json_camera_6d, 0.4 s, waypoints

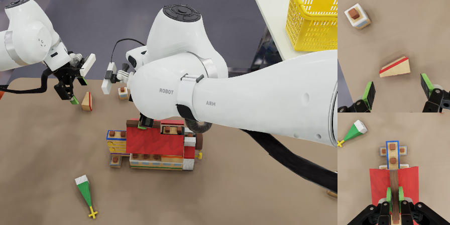R -69 27 749, -27 59 76, 6 -78 62, 15. L -311 -67 977, 25 64 73, -14 77 -62, 84. Camera 778, 0 -62 -78
{"right": {"position": [-0.069, 0.027, 0.749], "rotation": [-0.962, -0.210, -0.177, 0.055, -0.779, 0.624], "gripper": 0.015}, "left": {"position": [-0.311, -0.067, 0.977], "rotation": [0.958, -0.049, -0.283, -0.145, 0.770, -0.621], "gripper": 0.084}}

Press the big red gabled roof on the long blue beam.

{"right": {"position": [-0.069, 0.036, 0.761], "rotation": [-0.960, -0.215, -0.181, 0.056, -0.778, 0.625], "gripper": 0.000}, "left": {"position": [-0.311, -0.067, 0.977], "rotation": [0.958, -0.048, -0.283, -0.145, 0.771, -0.621], "gripper": 0.084}}
